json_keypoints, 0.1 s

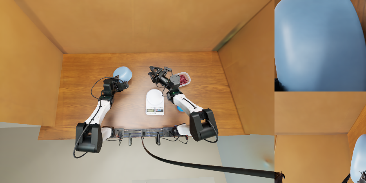R 410 -57 251, 70 72 -4, -4 -1 -100, 70. L 393 180 143, 80 -26 -54, -59 -26 -76, 74. Camera 36 43 898, 33 0 -95, -2 -100 -1
{"right": {"points": [327.0, -143.0, 255.5, 412.3, -56.5, 296.1, 408.6, -57.3, 206.5]}, "left": {"points": [296.3, 210.4, 207.6, 364.7, 167.5, 107.2, 420.4, 191.8, 178.6]}}

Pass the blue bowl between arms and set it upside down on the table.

{"right": {"points": [327.2, -142.8, 255.5, 412.6, -56.3, 296.1, 408.9, -57.1, 206.5]}, "left": {"points": [277.5, 231.0, 180.0, 355.4, 208.9, 81.1, 402.4, 224.2, 153.7]}}
